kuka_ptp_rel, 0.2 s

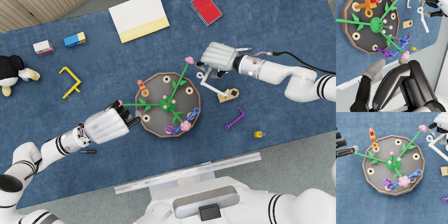R joints 54 -66 5 -83 -102 35 22, 409 -146 150, -39 38 -84, 69 72 1, 10, tips -19 104 110, -36 115 135, -30 83 79, -44 83 63, -60 81 54. L joints -49 -75 14 -67 120 106 12, 311 124 282, -3 -64 -77, 0 -77 64, 25, tips 17 97 121, 42 120 139, 32 81 77, 43 81 61, 56 86 48. Camera 225 42 1008, 10 -2 -99, -24 -97 0

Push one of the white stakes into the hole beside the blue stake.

R: PTP_REL {A1 4.76, A2 2.29, A3 -0.15, A4 -2.88, A5 0.40, A6 -3.18, A7 5.76}
R: GRIP(0.0)
L: PTP_REL {A1 -0.37, A2 0.19, A3 -0.36, A4 -2.74, A5 -2.36, A6 -1.03, A7 -3.03}
L: GRIP(23.5)
